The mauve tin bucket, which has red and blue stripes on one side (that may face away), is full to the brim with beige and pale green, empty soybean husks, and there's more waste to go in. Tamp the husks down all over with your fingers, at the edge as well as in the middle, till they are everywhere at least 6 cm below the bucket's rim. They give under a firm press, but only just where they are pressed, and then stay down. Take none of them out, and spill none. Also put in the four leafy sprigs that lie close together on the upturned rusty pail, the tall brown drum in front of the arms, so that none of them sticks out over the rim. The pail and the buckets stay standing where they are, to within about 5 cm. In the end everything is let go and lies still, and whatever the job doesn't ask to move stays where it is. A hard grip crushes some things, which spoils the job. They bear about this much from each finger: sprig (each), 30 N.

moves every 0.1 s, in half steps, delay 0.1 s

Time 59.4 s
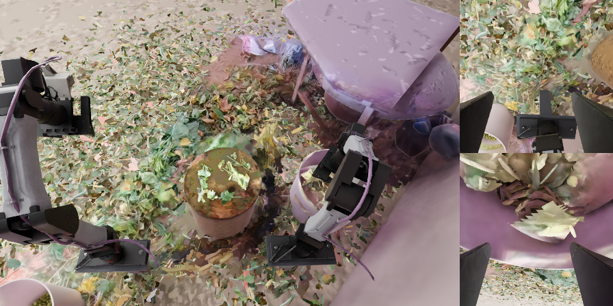C560 R587723369504599510438510422087 L391654360495586551600501507087

R470484499507490509500
R477482499508490508500
R482480501508492508500
R486480503507494505500
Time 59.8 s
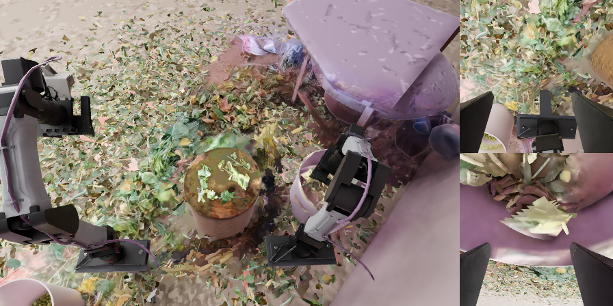C560 R584723368501600510440508421087 L391654360495586551600501507087

R488480504507496505500
R490480504507496505500
R490480504507496505500
R492482503506496502500
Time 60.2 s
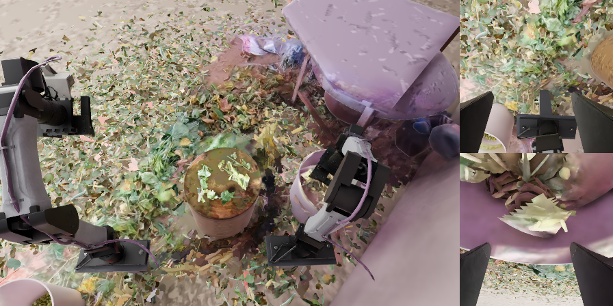C560 R583722368500599511440509420087 L391654360495586551600501507087

R497488503
R499494502
hold
hold
